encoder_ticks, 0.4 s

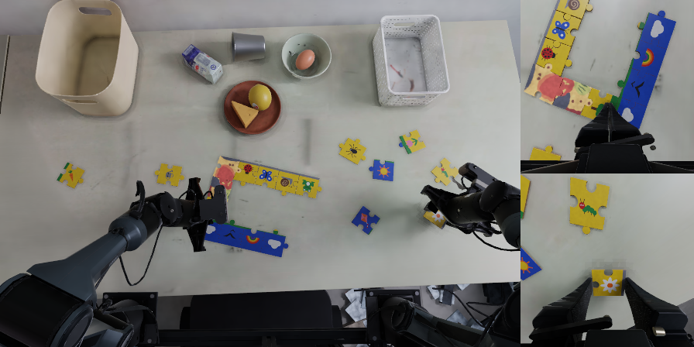R joints -28 97 -44 0 42 9, 225 -425 37, 0 0 -100, -60 -80 0, 53. L joints -25 103 -38 -44 27 98, 228 119 15, 5 -35 -94, -100 -9 -1, 0. Camera 156 7 834, 21 -1 -98, -1 -100 0
1730,3150,1553,2044,2526,2149,53,1761,3216,1619,1553,2356,3159,0

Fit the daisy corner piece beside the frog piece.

1810,3130,1559,2045,2541,2051,51,1760,3224,1617,1569,2360,3147,0
